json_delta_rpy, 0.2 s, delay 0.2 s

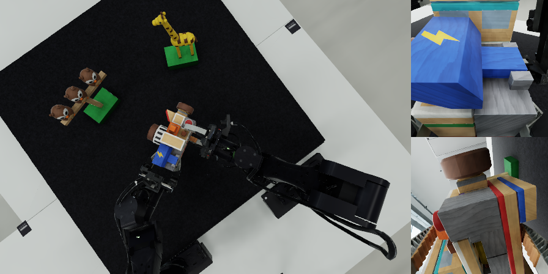R 358 -36 185, 85 52 -7, -19 19 -96, 90. L 333 60 173, 50 -81 -31, -85 -53 -1, 62. Camera 294 -49 833, 5 -3 -100, -57 -82 0

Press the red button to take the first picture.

{"right": {"position": {"x": -0.2, "y": -0.2, "z": -0.6}}, "left": {"position": {"x": -0.7, "y": -0.1, "z": -0.6}, "rotation": {"roll": 0.1, "pitch": -0.1, "yaw": 0.2}, "grip": 0.46}}
